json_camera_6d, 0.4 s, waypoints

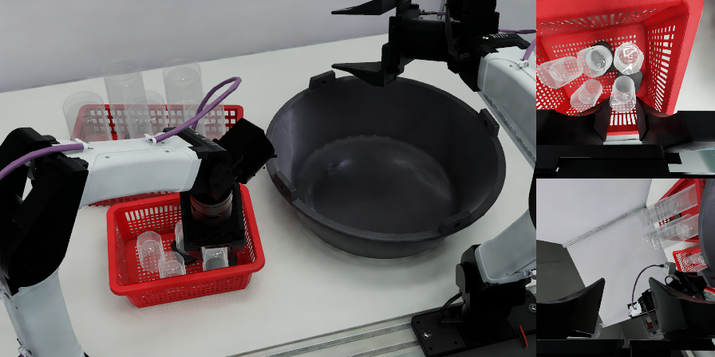R 110 -206 982, -86 -18 48, 3 92 40, 75. L -83 112 1029, -7 37 93, 99 -9 11, 39. Camera 885, 0 -69 -72
{"right": {"position": [0.110, -0.206, 0.982], "rotation": [0.514, -0.357, 0.780, 0.034, 0.917, 0.398], "gripper": 0.075}, "left": {"position": [-0.083, 0.112, 1.029], "rotation": [-0.122, -0.924, 0.362, 0.990, -0.088, 0.108], "gripper": 0.039}}

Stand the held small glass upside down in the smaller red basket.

{"right": {"position": [0.110, -0.207, 0.982], "rotation": [0.513, -0.355, 0.782, 0.032, 0.918, 0.395], "gripper": 0.075}, "left": {"position": [-0.084, 0.125, 1.038], "rotation": [-0.126, -0.922, 0.366, 0.990, -0.093, 0.104], "gripper": 0.000}}
